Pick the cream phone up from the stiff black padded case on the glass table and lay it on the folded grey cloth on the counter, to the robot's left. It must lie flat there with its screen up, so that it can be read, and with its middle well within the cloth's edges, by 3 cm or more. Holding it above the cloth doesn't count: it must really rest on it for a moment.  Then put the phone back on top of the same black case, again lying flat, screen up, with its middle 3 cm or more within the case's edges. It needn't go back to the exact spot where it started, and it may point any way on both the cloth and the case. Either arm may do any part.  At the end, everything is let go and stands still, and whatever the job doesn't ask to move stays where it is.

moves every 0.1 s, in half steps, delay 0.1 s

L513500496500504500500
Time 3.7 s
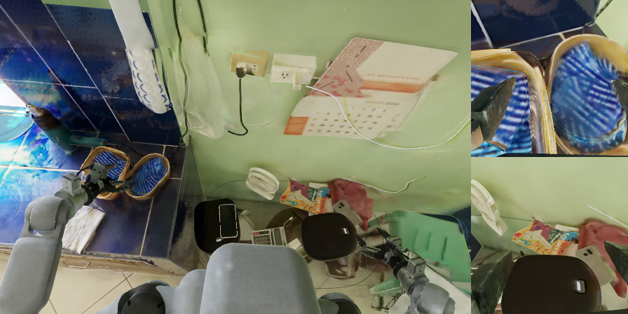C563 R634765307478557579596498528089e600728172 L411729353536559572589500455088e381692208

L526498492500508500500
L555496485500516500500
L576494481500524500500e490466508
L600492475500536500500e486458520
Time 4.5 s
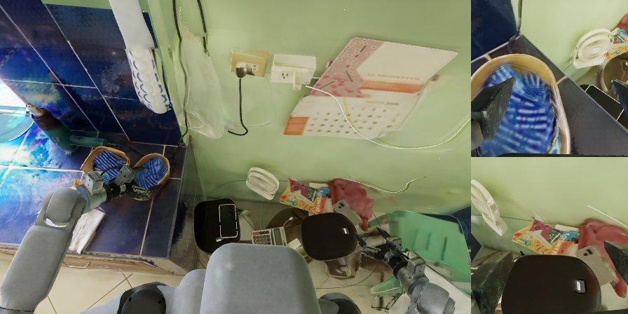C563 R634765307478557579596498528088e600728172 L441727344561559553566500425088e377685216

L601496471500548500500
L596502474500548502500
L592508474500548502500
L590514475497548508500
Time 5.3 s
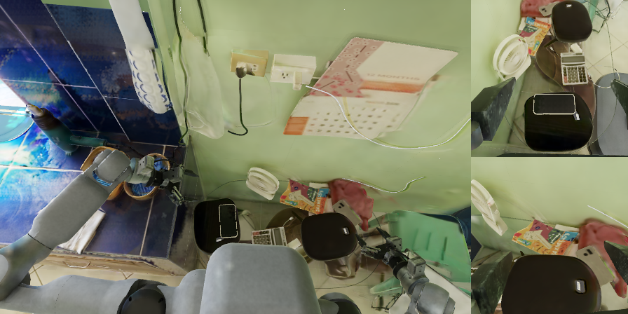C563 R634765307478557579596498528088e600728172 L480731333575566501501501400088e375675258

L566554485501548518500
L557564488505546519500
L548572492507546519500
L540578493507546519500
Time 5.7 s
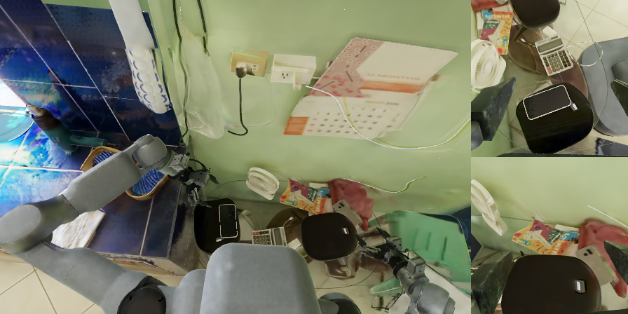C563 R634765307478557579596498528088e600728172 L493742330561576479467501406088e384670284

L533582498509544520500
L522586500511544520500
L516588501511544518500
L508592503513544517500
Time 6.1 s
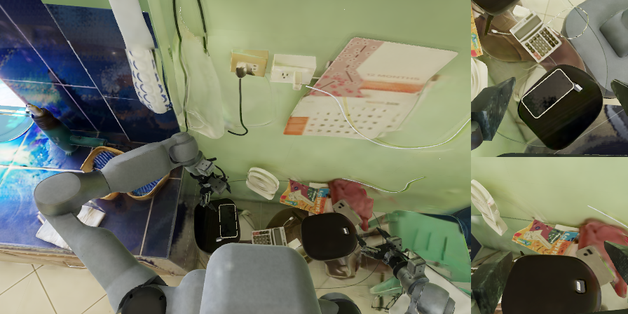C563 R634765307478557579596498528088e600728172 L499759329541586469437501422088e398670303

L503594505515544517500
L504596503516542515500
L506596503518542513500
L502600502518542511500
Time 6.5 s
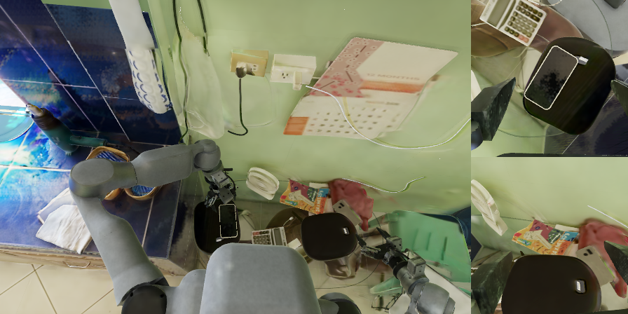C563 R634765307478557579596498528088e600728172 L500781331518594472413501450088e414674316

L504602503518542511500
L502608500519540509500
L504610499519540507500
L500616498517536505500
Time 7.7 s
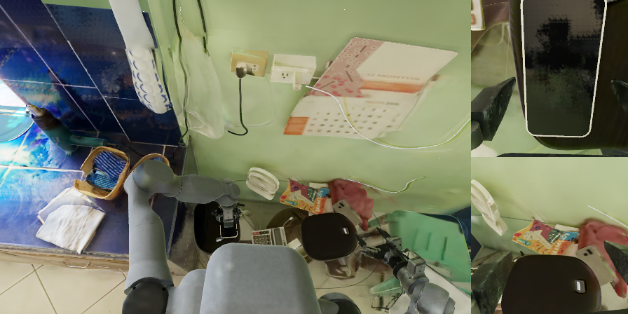C563 R634765307478557579596498528088e600728172 L502834332502600492400502493088e440693325

L495504505
hold
hold
hold
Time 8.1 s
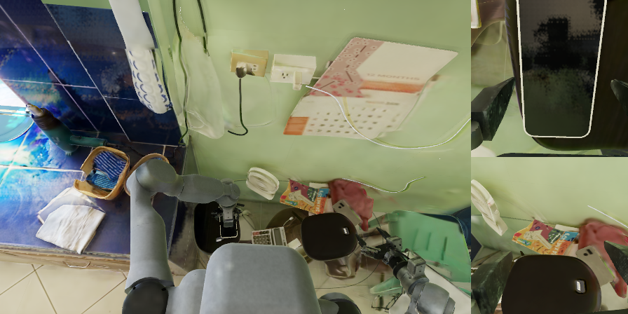C563 R634765307478557579596498528088e600728172 L501835333502600492400501493088e441693326

hold
L502506500
L504510499
L503512496
L503514496
L502514498e520500503
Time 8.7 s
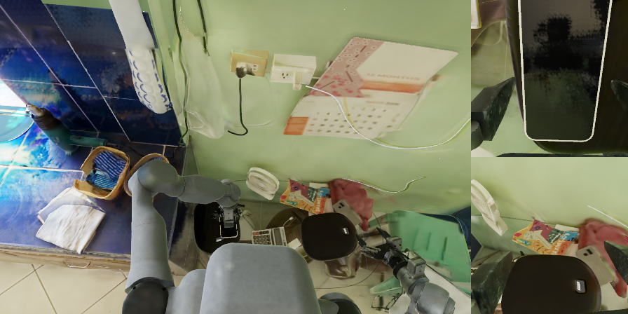C563 R634765307478557579596498528088e600728172 L502836333502600492400501493088e443694326

L500514498e522498504
L495512503
L497514504
L500514500
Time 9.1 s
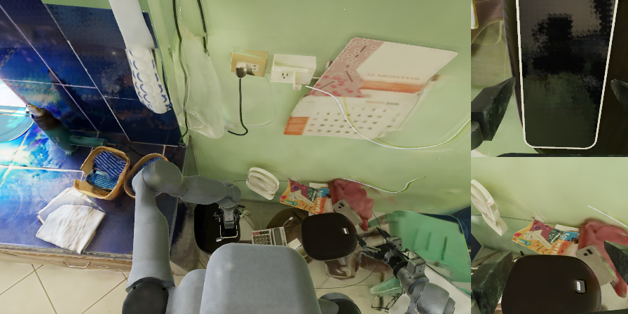C563 R634765307478557579596498528088e600728172 L502839333502600492400501493088e445694326

L498514498
L498514500
L500510498
L500506498
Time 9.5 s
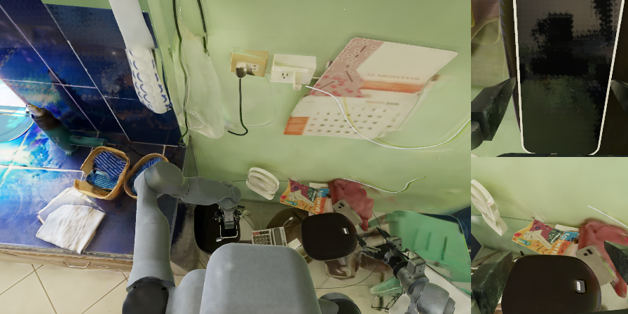C563 R634765307478557579596498528088e600728172 L502842333502600492400501493088e446696326

L500506498e512496502
L498504498e512496502
hold
L498500502500498502484
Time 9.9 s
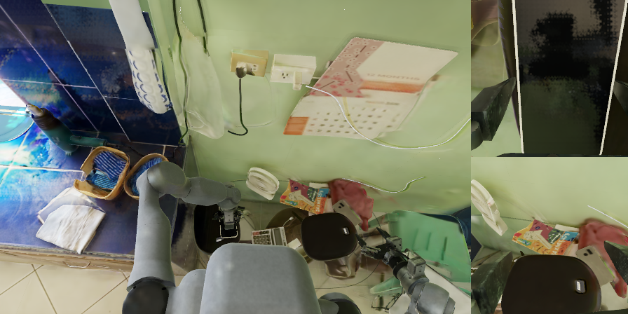C563 R634765307478557579596498528088e600728172 L502842332502600492400501493088e448696326

L500500500500498500484
L502500500500500500487
L500500500500500500490
L500500500500500500490
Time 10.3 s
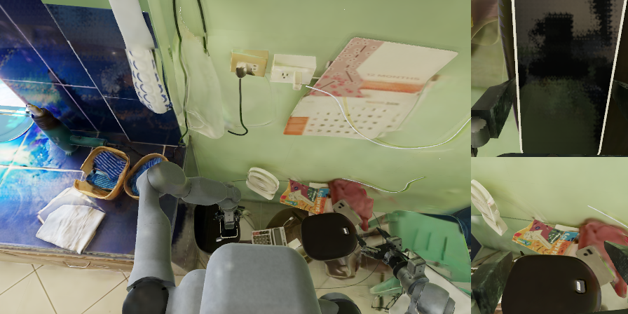C563 R634765307478557579596498528088e600728172 L502842333501600492400501492083e448695327

L500500500500500500490
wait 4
L500486500
L500472500
L502440500
L504416501
L505386497
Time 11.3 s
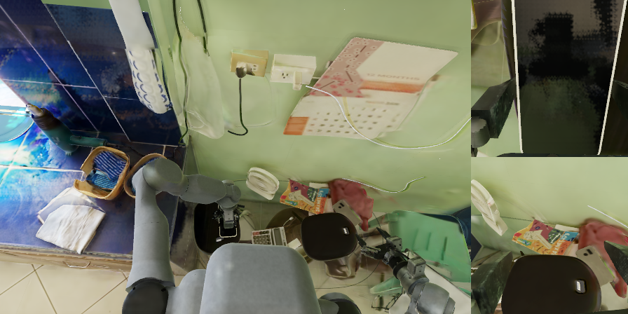C563 R634765307478557579596498528088e600728172 L501835332501600492400500492083e445690327

L503368492
L504362487
L501362482
L498362477e448416474
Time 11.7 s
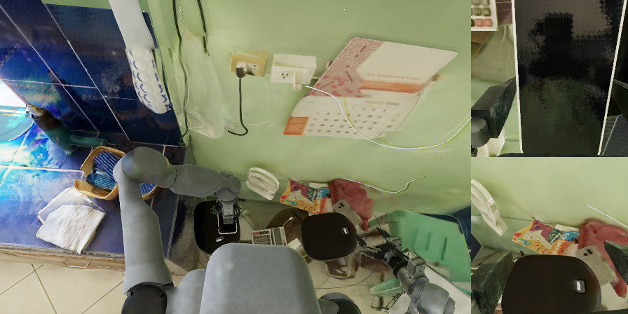C563 R634765307478557579596498528088e600728172 L500810331501600492400500492083e437672326

L496362477e447418468
L500364476
L498364475
L496366477500492498490
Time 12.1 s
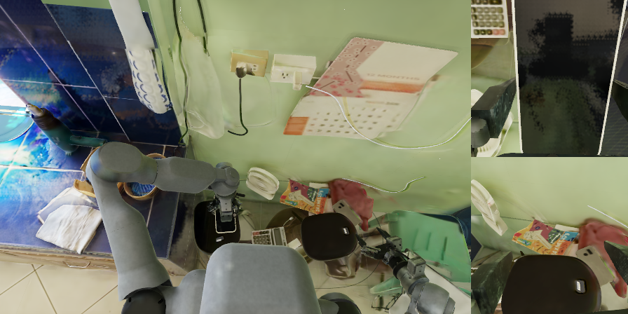C563 R634765307478557579596498528088e600728172 L498783326501600492400500491083e427655319

L496368479502482498490
L489380482502470498490
L481388480502460498490
L465402482502456500490
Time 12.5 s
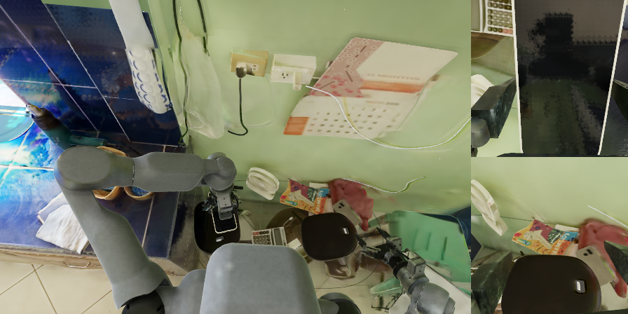C563 R634765307478557579596498528088e600728172 L496758321502600491404500473083e417642309

L457412480502454498490
L443430480502452498490
L435442478502452498490
L425460479500452500490
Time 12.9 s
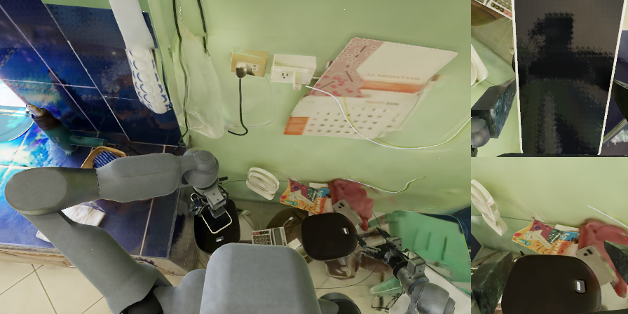C563 R634765307478557579596498528088e600728172 L486741317505600494419501442083e402638294

L420472480500452500490
L418484479500450500490
L418492479500450498490e439526398
L416496481500452498490e445534395
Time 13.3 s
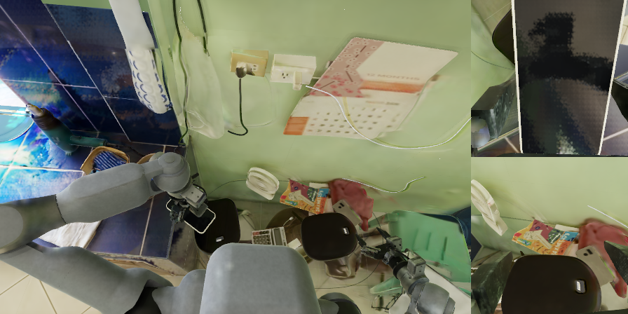C563 R634765307478557579596498528088e600728172 L469736313507600496445500416083e387644275

L414498483500450500490
L414500483500450498490
L414498481500452498490
L412498480501452496490e474580394
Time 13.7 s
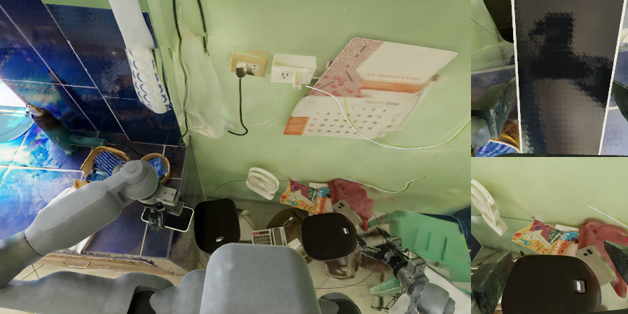C563 R634765307478557579596498528088e600728172 L450736310507600498479500402083e376655254

L409498484501454496490e504464373
L380498481502448498490e533384345
L346498475502440498490e557356325
L318498470503450496490e573362326
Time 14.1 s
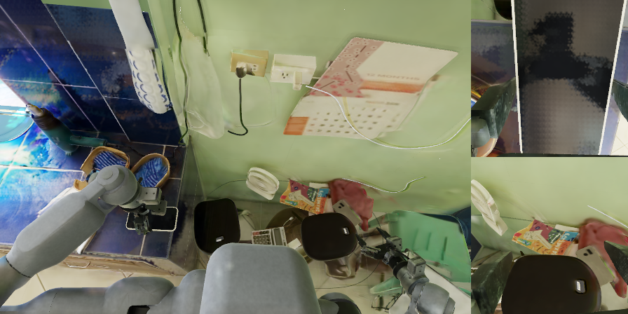C563 R634765307478557579596498528088e600728172 L437737307507600499499499400083e376655238

L311498469503466496490e574392357
L330498474502482498490e555434418
L357500481500492498490
L361500492
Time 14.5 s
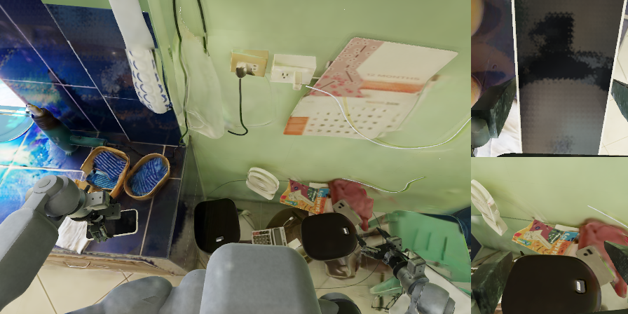C563 R634765307478557579596498528088e600728172 L404737302509600502515500401083e387635217

L360500498e510476512
L361502506e503478529
L358506509
L384528512
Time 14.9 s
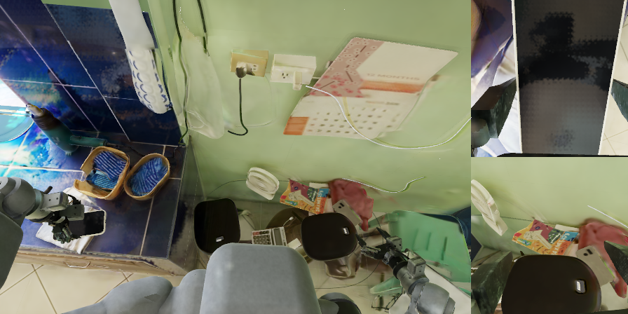C563 R634765307478557579596498528088e600728172 L373738302509600502516500401083e388633220

L411546511e482512544
L450554505e489504539
L472552499
L492538501
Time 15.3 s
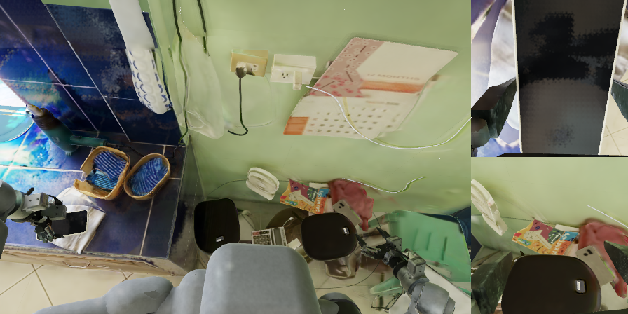C563 R634765307478557579596498528088e600728172 L361746304509600502518501402083e385635226

L498522502
L498508502
hold
hold
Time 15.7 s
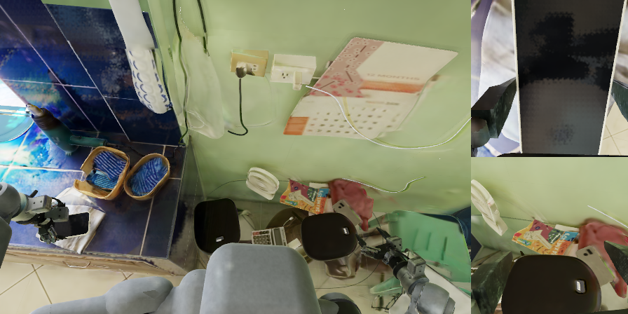C563 R634765307478557579596498528088e600728172 L361751303509600502518500402083e384637227

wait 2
L498504502
L500510502
L500510500
L502508500
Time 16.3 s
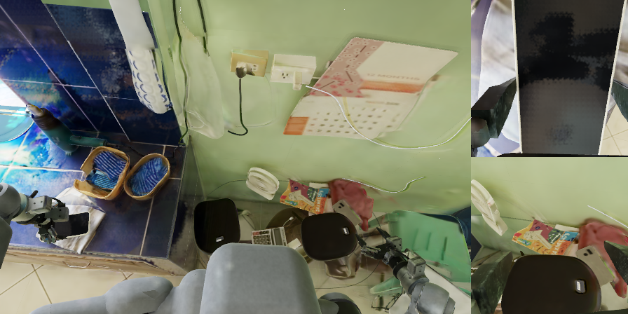C563 R634765307478557579596498528088e600728172 L361752304509600502518501402083e383637228

L500508500
L500510500
L500510498
L500508500
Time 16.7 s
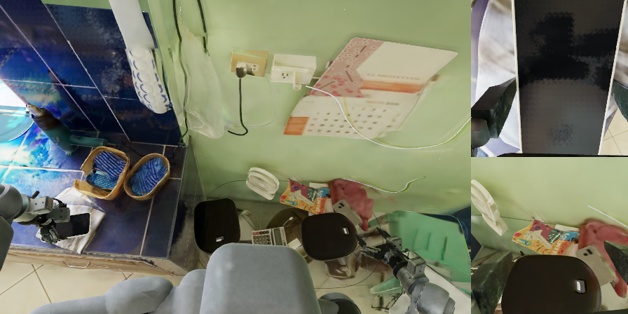C563 R634765307478557579596498528088e600728172 L361753304509600502518501402083e383638228

L500510498
L502510498
L502512498
L500500500
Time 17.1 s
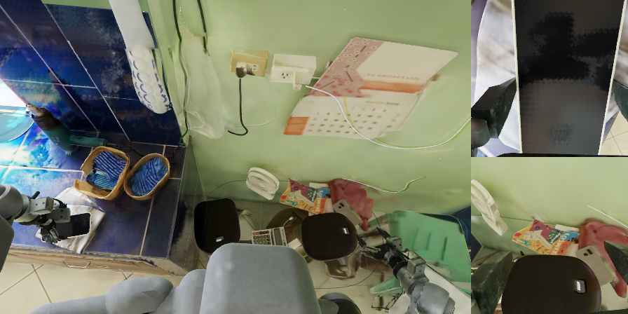C563 R634765307478557579596498528088e600728172 L360754304509600503518501402083e383638228

L500500500
hold
hold
L502502500500500500514
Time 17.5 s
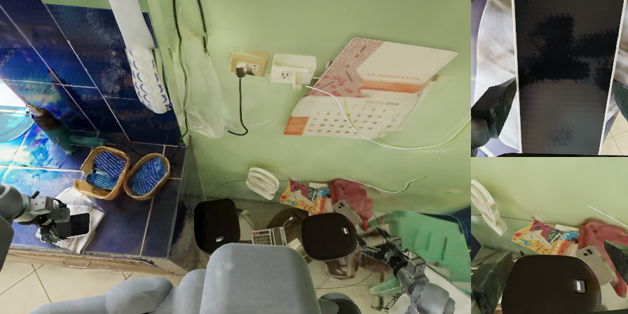C563 R634765307478557579596498528088e600728172 L360754304509600502518501402083e383639228

L502502500500500500506
L502502500500500500505
hold
hold
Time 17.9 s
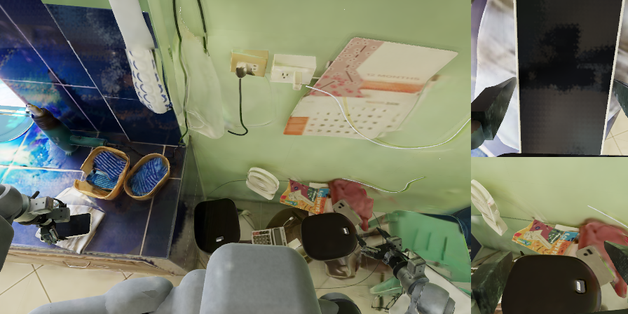C563 R634765307478557579596498528088e600728172 L360754304509600503518501402087e383638228

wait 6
L500492500
L500486500
L500476500
L500470502
L500470502
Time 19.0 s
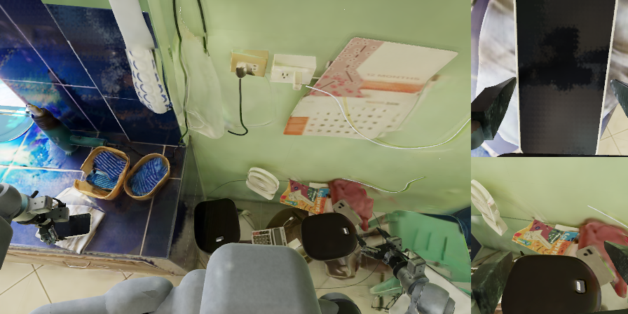C563 R634765307478557579596498528088e600728172 L360752304509600502518500402087e383638228

L500474502
L500484502
L500492502
L500496502
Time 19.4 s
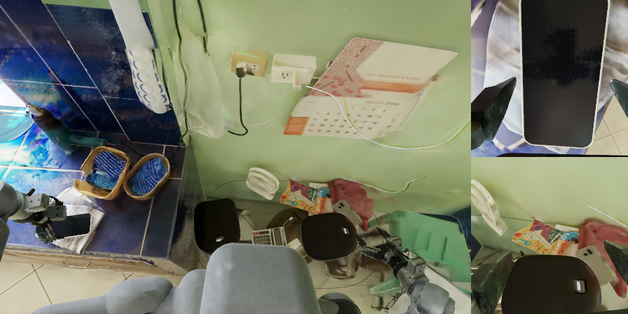C563 R634765307478557579596498528088e600728172 L360748304509600502518501402087e384636227

hold
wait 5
L500504500495500505500
L498510502488500510500
L504516503488502510500
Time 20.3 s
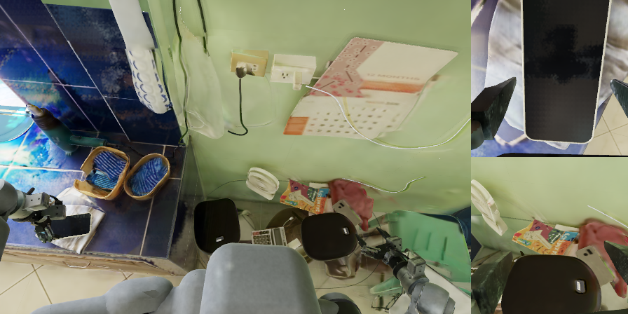C563 R634765307478557579596498528088e600728172 L359748304506600500518499402087e384636228

L506516501491502506500
L502516498495500503500e502492521
L502518498e503490519
L501514494
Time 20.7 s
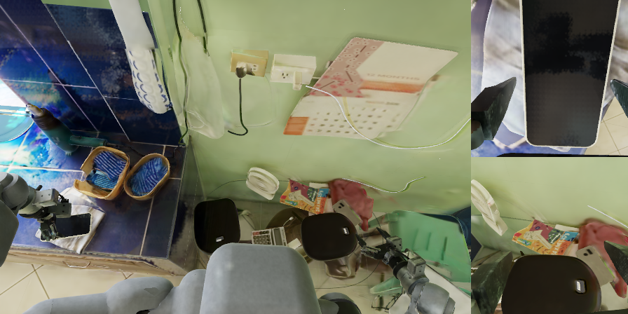C563 R634765307478557579596498528088e600728172 L359751305502600495518495402087e383636232

L503514496
L501518496
L501516496
L501510496
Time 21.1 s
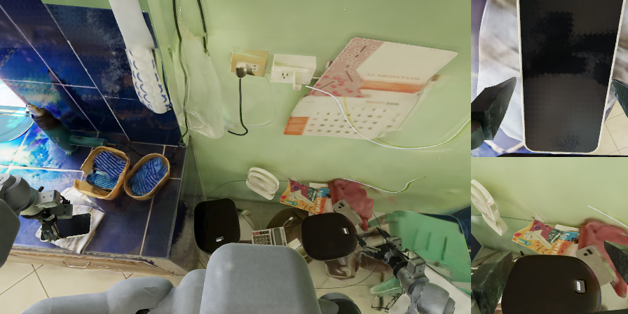C563 R634765307478557579596498528088e600728172 L360753304502600495518495402087e383636233

L500508498
L500508498
L501506496
L501504496498500500485
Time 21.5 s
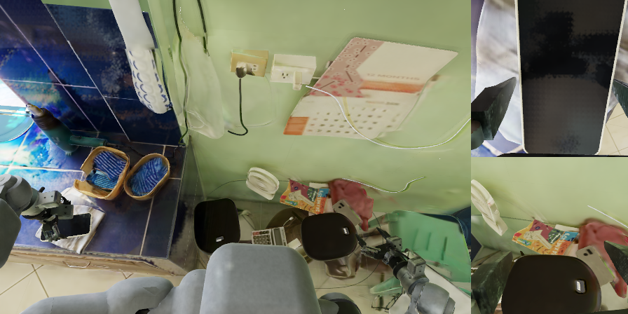C563 R634765307478557579596498528088e600728172 L360753305502600495518495402087e383637233

L500504498498500500485
L500504500500500500488
L500502500500500500490
L500502498500500500490
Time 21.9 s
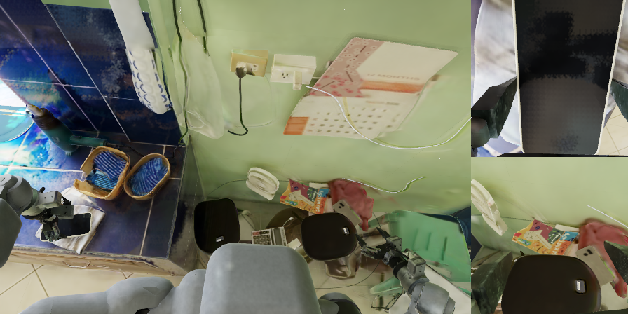C563 R634765307478557579596498528088e600728172 L360754304502600495518495402083e383637233

L500500498500500500490
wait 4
L500486500
L500474500
L510442502
L519418505
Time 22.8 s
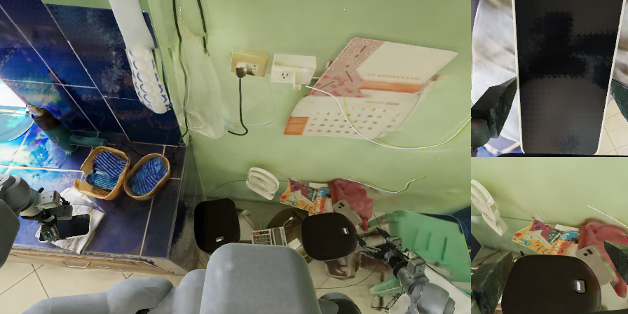C563 R634765307478557579596498528088e600728172 L360751303502600494518493402083e384634232

L560422503e544436483
L600440497e554428483
L628470490
L636490489
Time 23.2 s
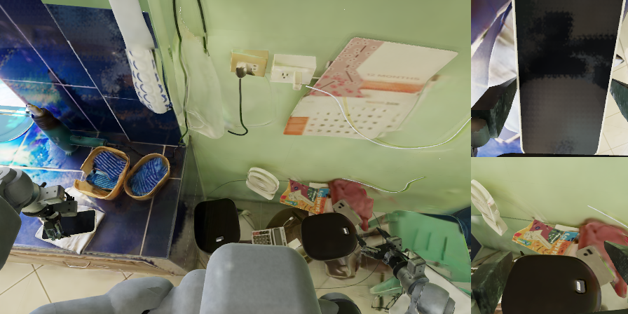C563 R634765307478557579596498528088e600728172 L374737302502600495519495402083e392624228

L641496496
L639494504
L638494512e513482521
L638496514e506484534
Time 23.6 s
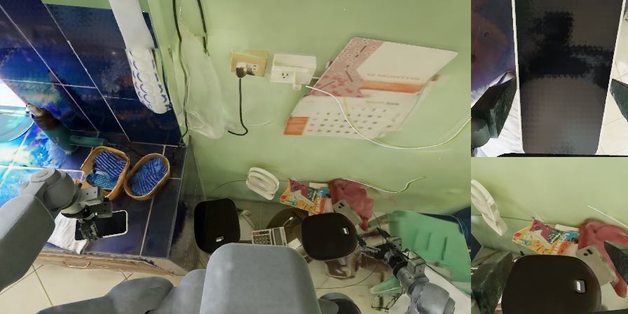C563 R634765307478557579596498528088e600728172 L401736302502600495520494402083e396619227

L635498516
L637498520
L636498522
L636498522502506498490e524472581
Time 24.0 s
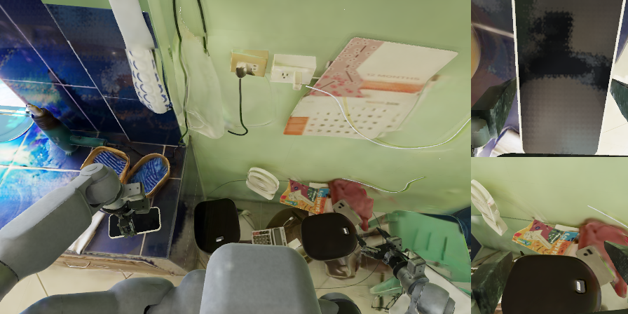C563 R634765307478557579596498528088e600728172 L432736306502600495520494402083e397617239

L637500520503506496490e543460589
L629500519
L631500519502504498490
L634500522504504499490e573466594
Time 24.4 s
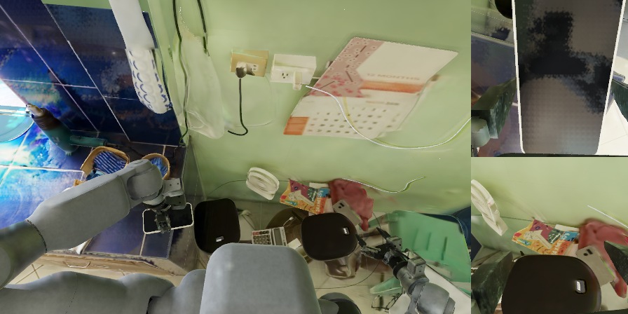C563 R634765307478557579596498528088e600728172 L456736309504600496519495402083e404612255

L632514523504504499490e598460599
L627526529504504499490
L612554530
L600578532505502497490e616504612
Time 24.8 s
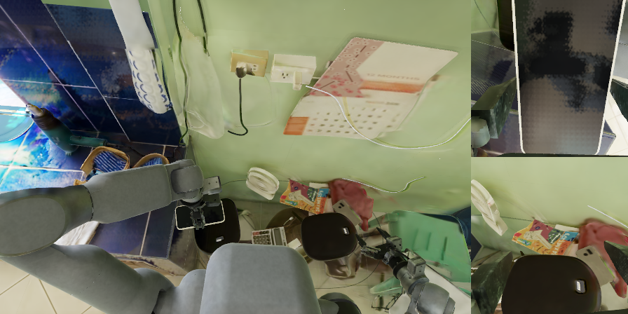C563 R634765307478557579596498528088e600728172 L482741314505600498519498402083e421607276

L572604527e613520607
L544618528
L520628524500500498490
L510630522
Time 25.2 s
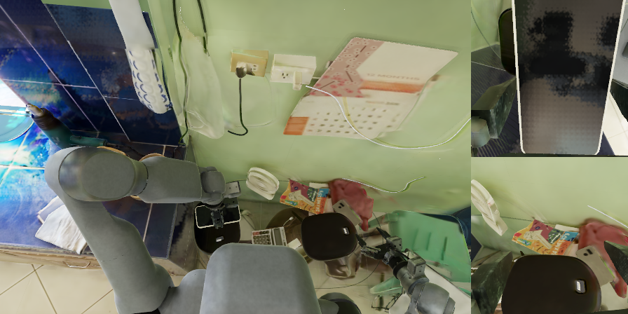C563 R634765307478557579596498528088e600728172 L495762320506600501518500402083e440614298

L503632519500500498490
L504634523
L504634523e497630577
L504634525500498498490e484640566
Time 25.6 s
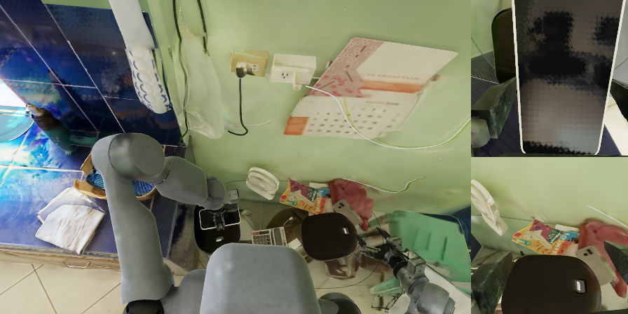C563 R634765307478557579596498528088e600728172 L495789324507600502517501401083e446634316

L508632522
L508632522
L504626521e497630528
L503620519e485630516
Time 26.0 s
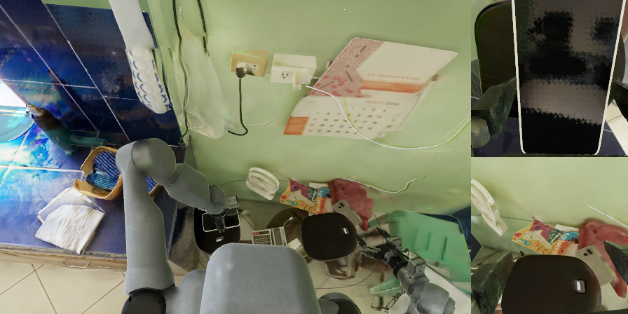C563 R634765307478557579596498528088e600728172 L495816327508600502517501401083e447660326

L506600509
L507582507
L506560509
L503546509e492552497
